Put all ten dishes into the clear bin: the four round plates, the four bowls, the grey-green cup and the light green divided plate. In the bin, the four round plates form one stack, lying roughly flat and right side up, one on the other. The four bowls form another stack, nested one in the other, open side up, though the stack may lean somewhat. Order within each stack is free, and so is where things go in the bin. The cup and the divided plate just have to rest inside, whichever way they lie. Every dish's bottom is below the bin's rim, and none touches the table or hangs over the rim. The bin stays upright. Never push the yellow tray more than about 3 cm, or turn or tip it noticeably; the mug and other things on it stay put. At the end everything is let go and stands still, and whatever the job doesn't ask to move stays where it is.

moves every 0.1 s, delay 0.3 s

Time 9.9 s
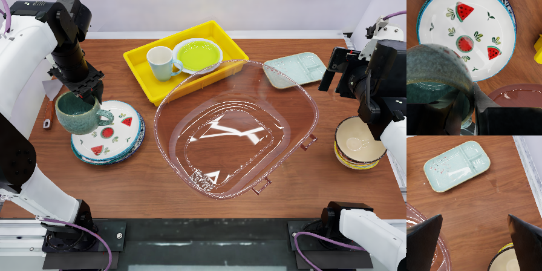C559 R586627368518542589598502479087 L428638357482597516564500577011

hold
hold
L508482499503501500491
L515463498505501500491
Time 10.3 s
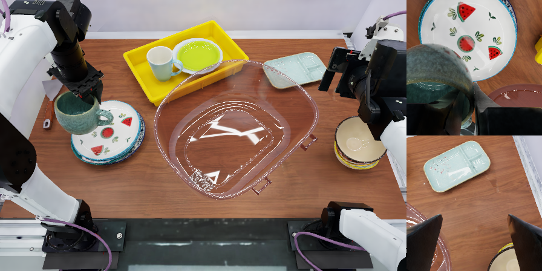C559 R586627368518542589598502479087 L428638357481597515564501577011

L536456492507513498491
L554459485507525496491
L559476479503535496491
L555482477501541496491
L554481480501544494491
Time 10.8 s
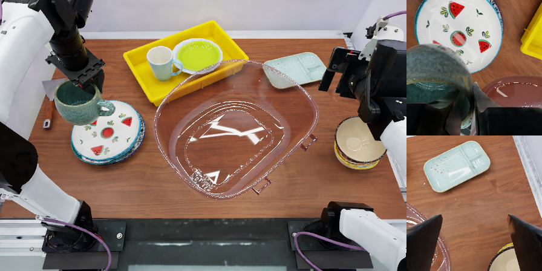C559 R586627368518542589598502479087 L434628358482596523568495573011

L557478482502545493491
L561475483503547491491
L565477482503548490491
L565483483502548489491
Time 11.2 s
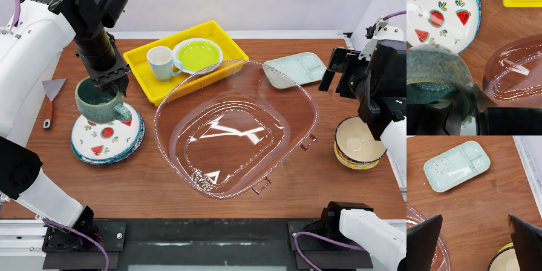C559 R586627368518542589598502479087 L453621352495596529592493539011

L565485483503548489491
L568490483502548489491
L572494484502549489491
L576510485499549490491
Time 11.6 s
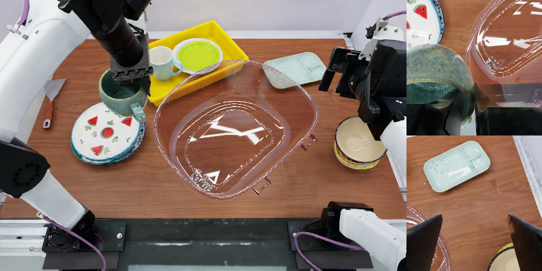C559 R586627368518542589598502479087 L471615347515594529599486496011

L578525485497550490491
L563550492493543493491
L550566500491536494491
L527578509493525494491
